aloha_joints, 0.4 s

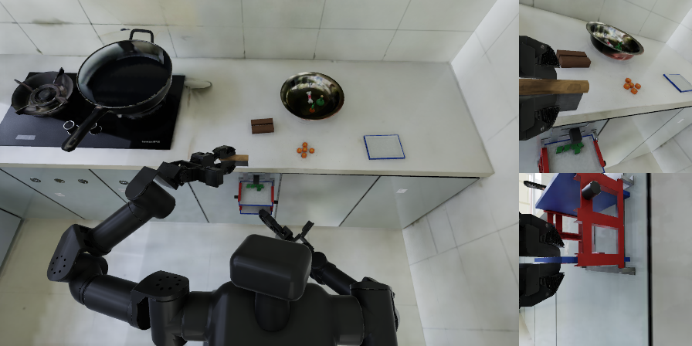R joints -10 -26 56 -78 -113 -1 32, 416 28 -240, 71 70 0, 0 1 -100, 7. L joints -44 70 -35 -133 14 30 -43, 498 136 100, 57 -61 -56, -70 0 -71, 20. Camera -13 26 961, 47 1 -88, 3 -100 0
[-0.776, 1.224, -0.602, -2.328, 0.239, 0.519, -0.742, 0.24, -0.167, -0.460, 0.971, -1.353, -1.966, -0.026, 0.553, 0.09]

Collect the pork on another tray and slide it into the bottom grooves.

[-0.776, 1.224, -0.602, -2.328, 0.239, 0.519, -0.742, 0.08, -0.175, -0.457, 0.968, -1.343, -1.969, -0.019, 0.552, 0.25]
